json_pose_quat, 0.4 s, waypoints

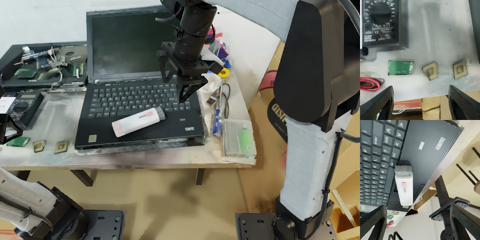R 284 19 174, -18 28 -94, -87 -49 2, 74. L 199 431 102, 42 -7 -90, -7 -100 4, 66. Camera -85 -3 570, 57 1 -82, 2 -100 0
{"right": {"position": [0.284, 0.019, 0.174], "rotation": [0.075, -0.851, 0.497, 0.152], "gripper": 0.074}, "left": {"position": [0.199, 0.431, 0.102], "rotation": [0.028, 0.975, -0.032, 0.217], "gripper": 0.066}}

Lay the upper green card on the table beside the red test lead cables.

{"right": {"rotation": [0.075, -0.852, 0.497, 0.151]}, "left": {"position": [0.200, 0.436, 0.129], "rotation": [0.005, 0.972, 0.000, 0.233]}}
